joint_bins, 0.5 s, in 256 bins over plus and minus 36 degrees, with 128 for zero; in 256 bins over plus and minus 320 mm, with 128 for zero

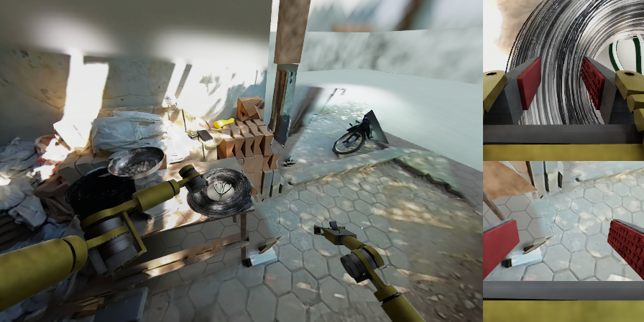R joints -101 90 -105 101 -21 -45 -158, 562 -432 -29, 74 -3 -68, -1 -100 4, 83. L joints -139 -100 144 -36 -4 56 -59, 771 255 70, 57 9 -82, 14 -99 -1, 41. Torso joints 241. Base. Camera 58 3 773, 81 0 -59, 0 -100 -1

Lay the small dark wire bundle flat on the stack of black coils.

128 128 128 128 128 128 128 255 129 128 128 126 128 128 128 77 128 128 128 128
